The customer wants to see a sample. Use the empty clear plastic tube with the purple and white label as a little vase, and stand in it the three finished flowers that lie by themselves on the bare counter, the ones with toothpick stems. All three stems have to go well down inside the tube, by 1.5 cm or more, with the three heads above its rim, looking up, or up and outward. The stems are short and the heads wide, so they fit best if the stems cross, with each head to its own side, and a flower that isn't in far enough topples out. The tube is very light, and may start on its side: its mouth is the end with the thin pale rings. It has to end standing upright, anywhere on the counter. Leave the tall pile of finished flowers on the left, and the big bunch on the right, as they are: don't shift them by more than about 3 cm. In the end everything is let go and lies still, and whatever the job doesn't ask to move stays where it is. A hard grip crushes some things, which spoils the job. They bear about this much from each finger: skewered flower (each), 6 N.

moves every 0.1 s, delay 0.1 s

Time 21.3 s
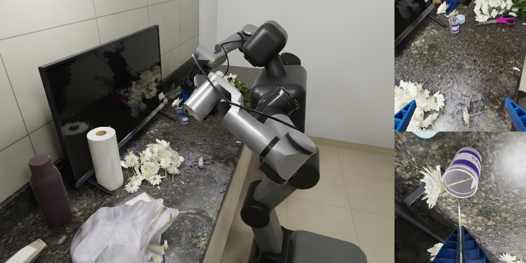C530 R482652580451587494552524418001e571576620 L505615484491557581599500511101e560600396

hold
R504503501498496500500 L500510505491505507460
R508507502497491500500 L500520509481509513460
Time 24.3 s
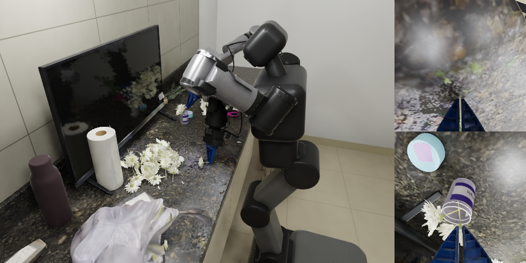C530 R492654586451587489558522421004e582578627 L517677492489593466542473413002e506570472

hold
hold
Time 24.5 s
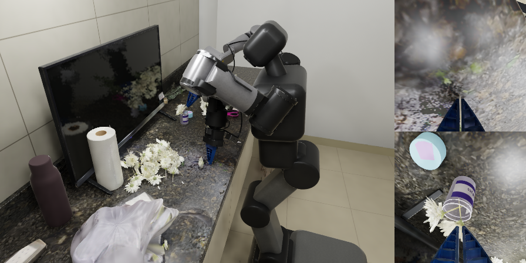C530 R492654586451587488558522422004e583578627 L517678492489593466542473413002e506570472

hold
R510486494492509498513 L500493500
R519473487483518495513 L500486500
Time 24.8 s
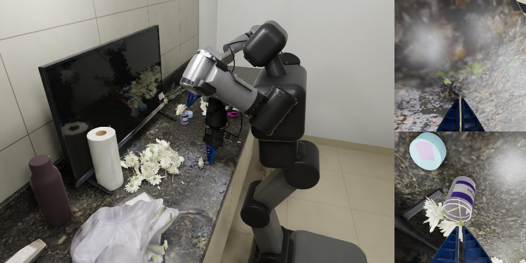C530 R494653585452587487554517417009e584577627 L517677492490593466542473414002e506570472

R526470475477524493507 L500474511509512492500
R531475468475528490500 L500466521518524484500
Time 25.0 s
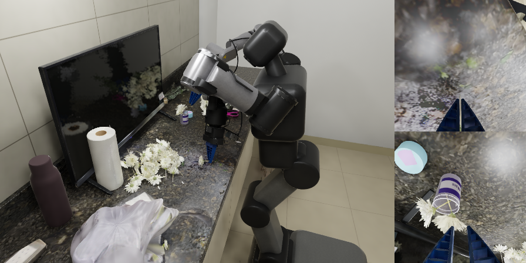C530 R499647581454587481537499407016e588576628 L517672493492595470533474409002e507568465

R534484462474528488500 L499472537526530483500
R533489459474529487500 L499481548530535484500
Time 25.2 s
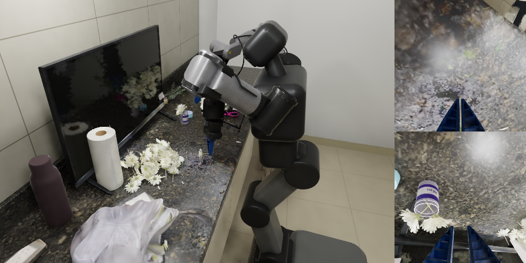C530 R506643573457586473515478404016e592575628 L518666500501599488508488401002e508568453

R530499458475529485500 L499488553533536488500
R526506458475528483500 L499491556535536491500
